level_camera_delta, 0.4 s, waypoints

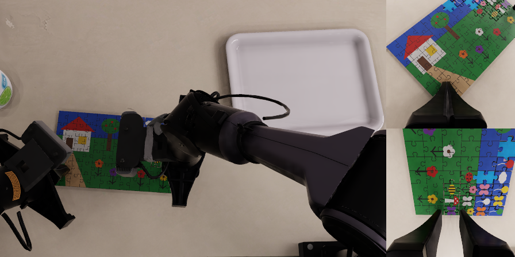R 53 814 181, -1 100 0, 6 0 100, 23. L -129 821 159, 41 85 33, 66 -3 -75, 0. Camera 836, 9 96 28, 100 -9 0

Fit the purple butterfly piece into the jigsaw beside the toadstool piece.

R500490501500500499499 L495504496498500502500
